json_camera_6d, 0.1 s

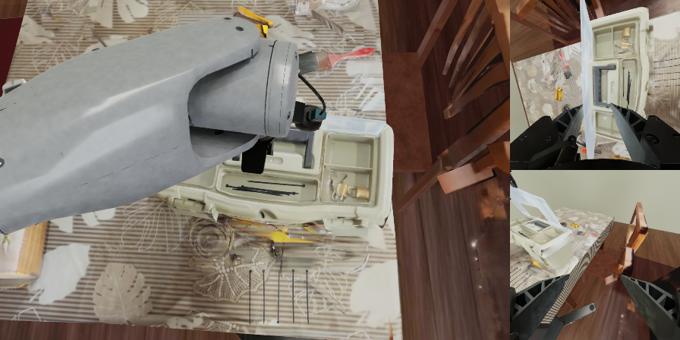R 445 105 562, -26 -54 80, 93 -38 4, 78. L 11 -66 603, 12 0 99, -11 99 2, 41. Camera 859, -6 -33 -94
{"right": {"position": [0.445, 0.105, 0.562], "rotation": [-0.279, -0.750, -0.599, 0.925, -0.377, 0.042], "gripper": 0.078}, "left": {"position": [0.011, -0.066, 0.603], "rotation": [0.986, 0.116, -0.120, -0.115, 0.993, 0.016], "gripper": 0.041}}

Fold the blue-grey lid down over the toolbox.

{"right": {"position": [0.445, 0.105, 0.562], "rotation": [-0.279, -0.750, -0.599, 0.925, -0.377, 0.042], "gripper": 0.078}, "left": {"position": [0.007, -0.059, 0.602], "rotation": [0.987, 0.121, -0.105, -0.118, 0.992, 0.039], "gripper": 0.041}}
